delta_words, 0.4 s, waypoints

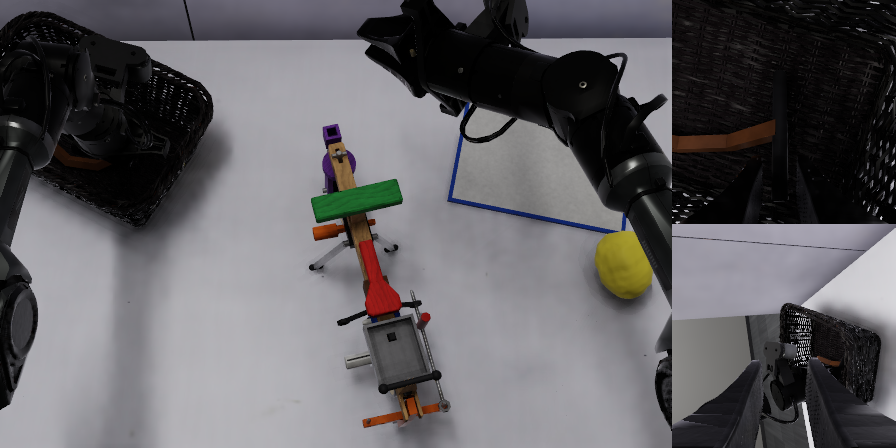R 40 650 481, -74 37 56, 34 93 -15, 22. L -261 863 474, -5 98 18, 97 9 -23, 17. Camera 931, 0 92 40, 100 0 0

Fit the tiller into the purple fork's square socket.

R right 0 tipaway 0 close 1 L down 9 away 2 tipaway 0 close 1
